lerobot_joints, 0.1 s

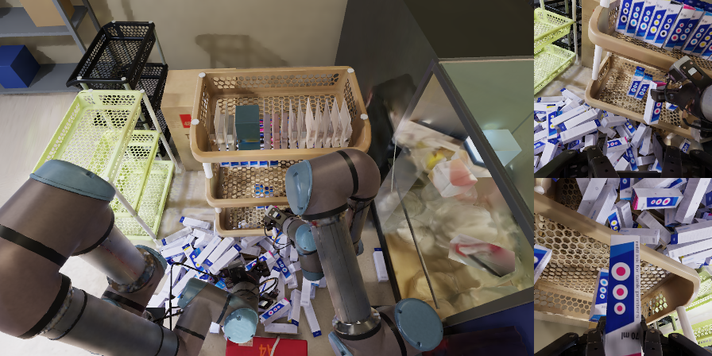R joints 110 -36 136 -236 -84 -6, 448 -48 -65, 64 35 -68, -49 87 -1, 41. L joints -20 -86 147 -132 -48 45, 206 39 46, 70 -1 -71, 23 -94 24, 60. Camera -114 -22 1028, 56 0 -83, -1 -100 -1
{"right_j1.pos": 110.4, "right_j2.pos": -36.1, "right_j3.pos": 135.9, "right_j4.pos": -235.9, "right_j5.pos": -83.7, "right_j6.pos": -6.1, "right_grip.pos": 46, "left_j1.pos": -19.9, "left_j2.pos": -86.0, "left_j3.pos": 146.5, "left_j4.pos": -132.4, "left_j5.pos": -47.8, "left_j6.pos": 44.9, "left_grip.pos": 68}

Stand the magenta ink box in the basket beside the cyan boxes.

{"right_j1.pos": 110.7, "right_j2.pos": -34.3, "right_j3.pos": 135.7, "right_j4.pos": -239.0, "right_j5.pos": -85.4, "right_j6.pos": -4.8, "right_grip.pos": 0, "left_j1.pos": -19.9, "left_j2.pos": -86.0, "left_j3.pos": 146.5, "left_j4.pos": -132.4, "left_j5.pos": -47.8, "left_j6.pos": 44.9, "left_grip.pos": 68}
